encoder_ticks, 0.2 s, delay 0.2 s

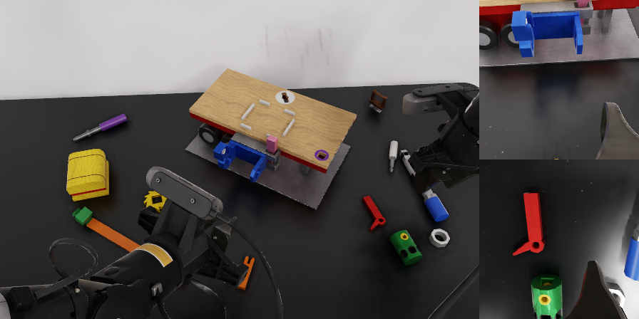R joints 3 104 -71 10 58 -17, 354 -259 78, 4 11 -99, 27 -96 -9, 41. L joints -53 87 -28 -38 -25 29, 275 55 111, 71 -46 -54, -56 -83 -3, 23. Camera 14 19 567, 62 2 -78, -1 -100 -3
2081,3229,1240,2162,2704,1856,41,1449,3037,1735,1614,1759,2383,23

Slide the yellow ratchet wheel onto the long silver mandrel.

2085,3247,1232,2096,2723,1934,41,1450,3027,1725,1622,1745,2381,22
